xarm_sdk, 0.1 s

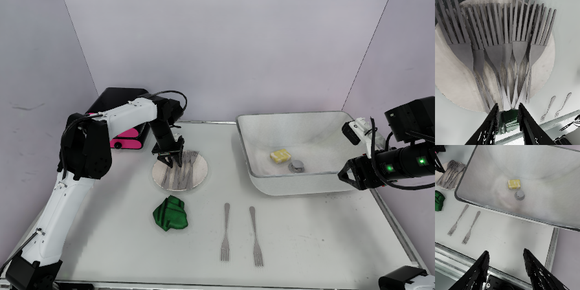R 219 -314 262, 53 22 -82, 38 -93 -1, 50. L 419 159 64, -10 -23 -97, -7 -97 24, 28. Camera -166 4 677, 75 1 -66, 3 -100 2
right.set_servo_cartesian([218.8, -314.4, 261.8, -179.6, -35.0, 22.0])
right.set_gripper_position(462)
left.set_servo_cartesian([418.9, 158.6, 63.9, 166.0, 4.6, -5.1])
left.set_gripper_position(258)

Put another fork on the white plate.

right.set_servo_cartesian([218.7, -314.4, 261.7, -179.6, -35.0, 22.0])
right.set_gripper_position(465)
left.set_servo_cartesian([382.1, 136.8, 86.5, 167.0, 0.4, -29.7])
left.set_gripper_position(387)
